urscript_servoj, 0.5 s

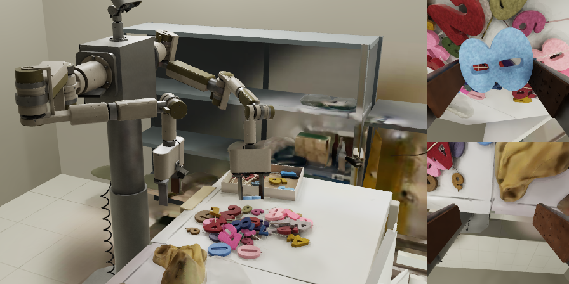R joints -1 25 -109 90 90 42, 377 -403 194, -3 0 -100, 1 -100 -1, 84. L joints 14 102 -40 95 -61 0, 560 -117 88, 14 -34 -93, 78 61 -11, 71. Camera 979 -1683 882, -32 88 -34, 94 34 0
servoj([-0.0198, 0.4279, -1.8949, 1.5788, 1.5680, 0.7308]) # right
rq_move(0) # right
servoj([0.2415, 1.7762, -0.6947, 1.6508, -1.0590, 0.0058]) # left
rq_move(40) # left

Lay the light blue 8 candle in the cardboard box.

servoj([-0.0263, 0.4608, -1.8725, 1.5742, 1.5634, 0.7317]) # right
rq_move(24) # right
servoj([0.2344, 1.7483, -0.7119, 1.6369, -1.0839, 0.0432]) # left
rq_move(74) # left
